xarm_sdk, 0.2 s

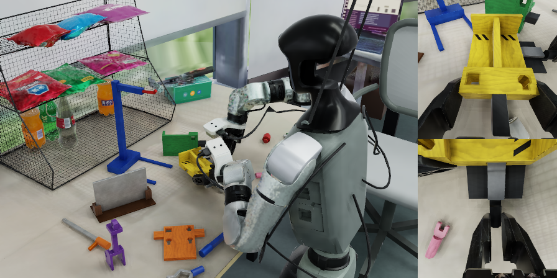R 305 -133 35, 11 27 -96, 92 -39 -1, 14. L 294 -23 40, 79 -32 -52, -38 -93 -1, 70. Camera -261 819 710, 48 -73 -49, -84 -55 0
right.set_servo_cartesian([304.6, -133.1, 34.8, -179.7, -17.2, 67.0])
right.set_gripper_position(141)
left.set_servo_cartesian([294.2, -22.7, 40.1, -179.0, -58.7, -23.1])
left.set_gripper_position(727)

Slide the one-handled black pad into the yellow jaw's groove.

right.set_servo_cartesian([305.3, -130.9, 35.2, -179.5, -17.3, 67.3])
right.set_gripper_position(0)
left.set_servo_cartesian([294.3, -22.3, 40.1, -178.8, -58.7, -23.2])
left.set_gripper_position(299)
